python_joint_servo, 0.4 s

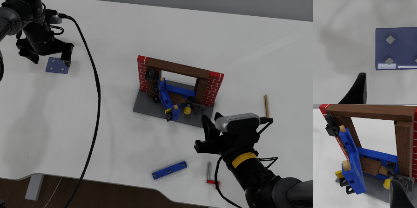R joints 42 100 -15 13 -56 14, 287 -106 172, 78 44 -44, 36 -90 -26, 27. L joints 4 137 -100 2 57 2, 454 340 53, -2 0 -100, 2 -100 -1, 86. Camera 5 -17 886, 39 5 -92, 13 -99 0
right.servo_j([0.724, 1.746, -0.265, 0.232, -0.984, 0.247])
right.gripper.move(0.027)
left.servo_j([0.075, 2.392, -1.744, 0.041, 0.992, 0.034])
left.gripper.move(0.086)

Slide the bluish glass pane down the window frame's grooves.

left.servo_j([0.080, 2.404, -1.755, 0.037, 0.973, 0.036])
